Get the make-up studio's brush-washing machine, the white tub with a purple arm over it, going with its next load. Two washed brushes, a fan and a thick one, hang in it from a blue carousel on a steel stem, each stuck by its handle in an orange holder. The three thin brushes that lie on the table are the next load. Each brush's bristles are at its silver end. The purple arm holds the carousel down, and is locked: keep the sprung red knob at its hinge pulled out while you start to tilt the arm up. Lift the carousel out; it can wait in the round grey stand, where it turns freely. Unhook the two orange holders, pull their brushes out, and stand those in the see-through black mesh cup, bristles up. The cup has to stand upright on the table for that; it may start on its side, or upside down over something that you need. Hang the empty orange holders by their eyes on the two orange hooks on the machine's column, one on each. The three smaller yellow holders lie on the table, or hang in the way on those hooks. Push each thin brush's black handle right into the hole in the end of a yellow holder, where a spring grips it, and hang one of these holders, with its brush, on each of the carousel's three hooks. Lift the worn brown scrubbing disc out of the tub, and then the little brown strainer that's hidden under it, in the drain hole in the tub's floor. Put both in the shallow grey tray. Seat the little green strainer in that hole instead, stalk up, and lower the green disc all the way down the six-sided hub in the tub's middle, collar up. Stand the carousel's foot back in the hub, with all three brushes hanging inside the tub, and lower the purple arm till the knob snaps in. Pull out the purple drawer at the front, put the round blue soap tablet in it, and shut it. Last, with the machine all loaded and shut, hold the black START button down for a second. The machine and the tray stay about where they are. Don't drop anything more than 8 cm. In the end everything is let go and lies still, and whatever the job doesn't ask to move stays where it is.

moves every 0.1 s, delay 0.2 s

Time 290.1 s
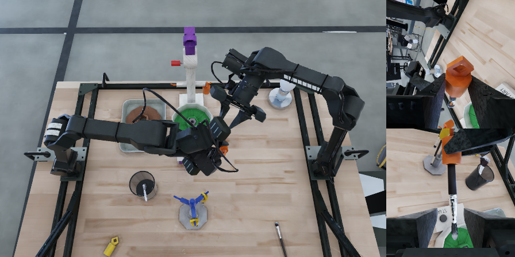C565 R524697345452566442413458525038 L522692326575562522450576457027

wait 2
R496502497501500500494
R494504494501499500494
R494505493
R497503497
R498503498
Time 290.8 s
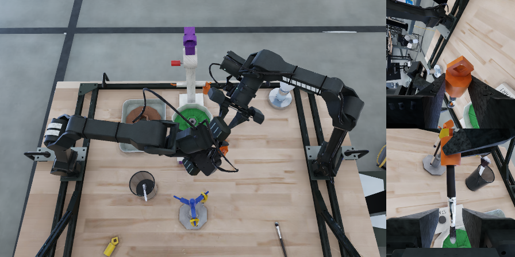C565 R522698343452566442413457523033 L522692326575562522450576457027

R498503497
R497504497
R497503497
R497503497
R498503497
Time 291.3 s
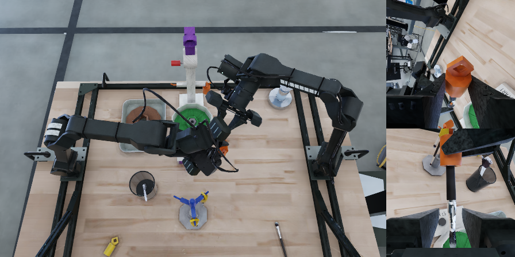C565 R521700342452566442412458523032 L522692326575562522450576457027

R499502498
hold
hold
hold
hold
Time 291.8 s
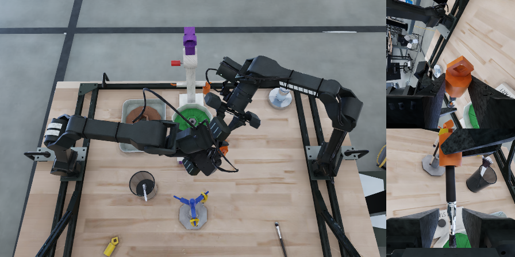C565 R520701341453566442412458523032 L522692326575562522450576457027

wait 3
R500500499500500500468
R500501500500500500468
R500500500500500500481
R500500500500500500489
R500500500500500500489
R500500500500500500489
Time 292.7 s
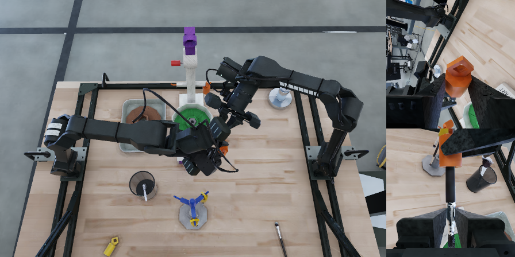C565 R520701341453566442412458524012 L522692326575562522450576457027

R499504508
R500507514
R500508516
R500505509
R499504507
R499504506
R500504507
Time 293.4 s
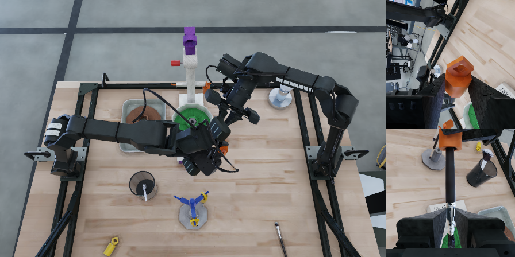C565 R520704346453566442412458524012 L522692326575562522450576457027

R500503506
R500503505
R499502504
R500502505
R500502505
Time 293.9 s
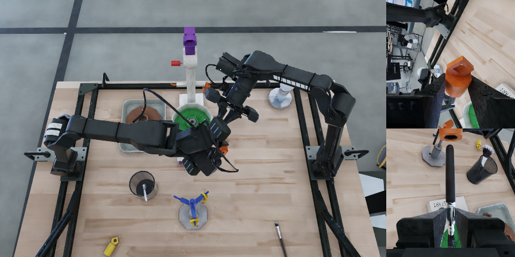C565 R520706349453566442412458524012 L522692326575562522450576457027

R500502504
hold
hold
hold
hold
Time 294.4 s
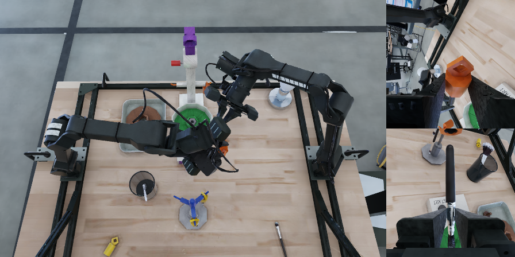C565 R520707351453566442412458524012 L522692326575562522450576457027

L495492499
L490482497
L488477497
L488478497
L493487498
L497495499
hold
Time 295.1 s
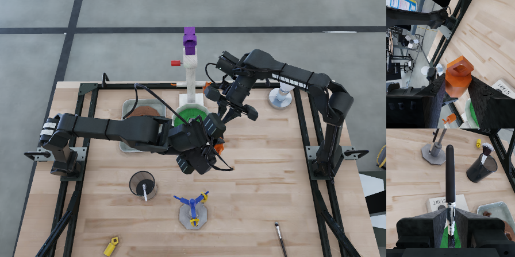C565 R520707351452566442412458524012 L518683325575562522450576457027

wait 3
L499504507499499501490
L494514523496496504490
L485528545492493508490
L475539562488489511490
L463547570485486512490
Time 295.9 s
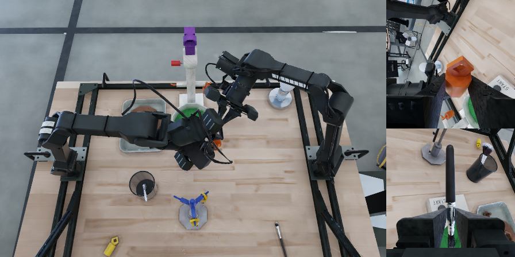C565 R520707351452566442412458524012 L516687331572565523450572453027

L450550572481483512490
L441550566478481511490
L436547557477481509490
L437541544478481506490
L444533531480483504490
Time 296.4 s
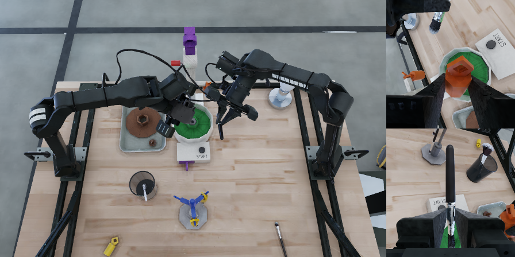C565 R520707351452566442412458524012 L492710365552584517457543421027

L457524518484487502490
L474513509490492501490
L490505503496497500490
hold
hold
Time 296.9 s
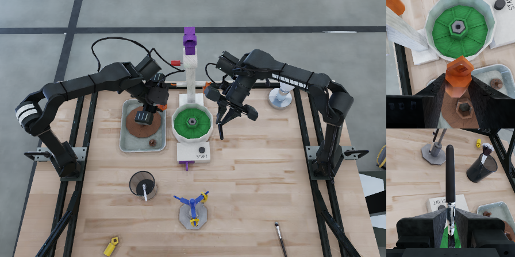C565 R520707351452566442412458524012 L470723376545589505475517405027

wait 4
L504500512496495496490
L509500541488484487490
L508500567483477479490
L502500560485480481490
L500500529493491491490
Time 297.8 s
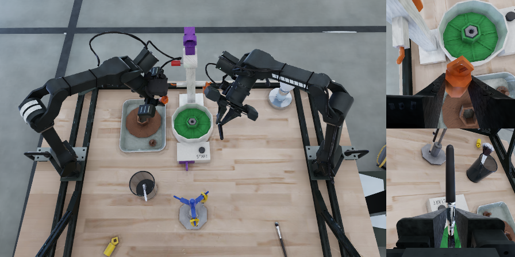C565 R520707351452566442412458524012 L472723386554584503491509401027

L501500505
hold
hold
hold
hold
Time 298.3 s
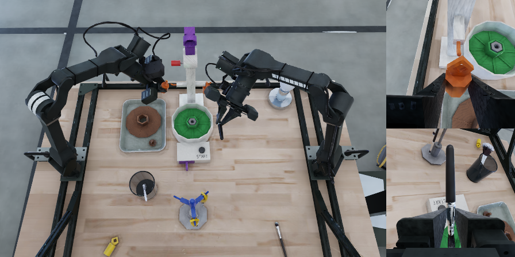C565 R520707351452566442412458524012 L472723397564577503504500400027

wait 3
L504502500
L508504501
L509505500
L508505500
L507504500
L504502500
L504501500500501497490
